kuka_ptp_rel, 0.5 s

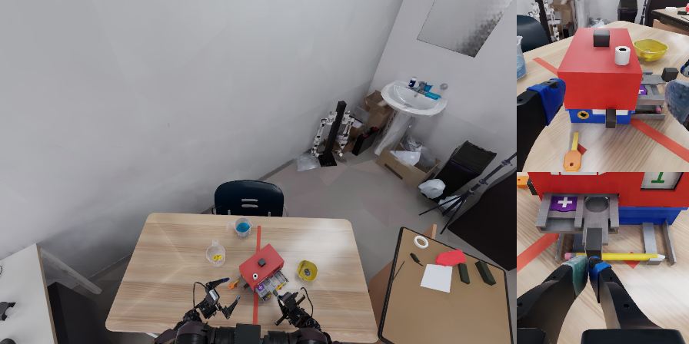R joints -11 45 -41 88 26 4 21, 229 -100 75, 66 59 -47, 67 -74 0, 0. L joints 3 -44 40 76 -18 -17 -49, 240 96 149, 66 -75 -1, -75 -66 0, 80. Camera -66 -15 1238, 67 3 -74, 5 -100 1

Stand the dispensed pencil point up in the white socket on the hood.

R: PTP_REL {A1 -5.85, A2 5.14, A3 5.86, A4 11.42, A5 18.00, A6 -2.70, A7 -11.04}
R: GRIP(21.0)
